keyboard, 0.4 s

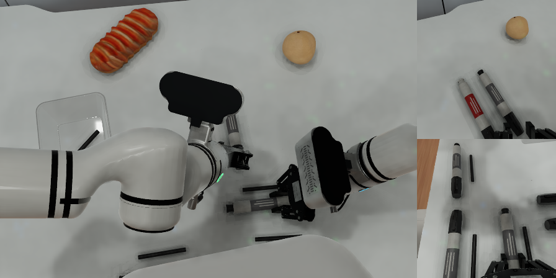R 115 759 189, -50 86 -5, -9 0 100, 21. L 33 701 258, 25 87 42, 94 -11 -33, 27. Camera 774, 0 93 37, 100 0 0

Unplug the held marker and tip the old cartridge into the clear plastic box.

R> w1 x21 L> a2 r6 s14 e15 j3 x1
